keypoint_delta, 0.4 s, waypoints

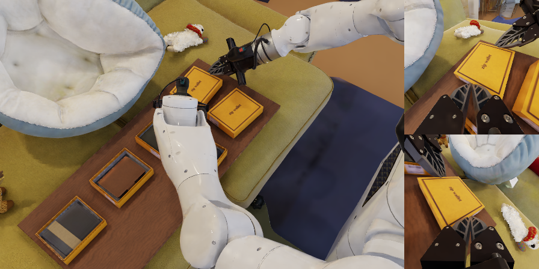R 32 929 842, -83 56 1, -25 -39 88, 0. L -58 927 724, -1 71 71, 100 7 -5, 0. Camera 974, 0 83 55, 100 0 0

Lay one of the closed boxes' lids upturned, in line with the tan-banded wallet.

R517500463499500516503500517 L499499495520499497521499502
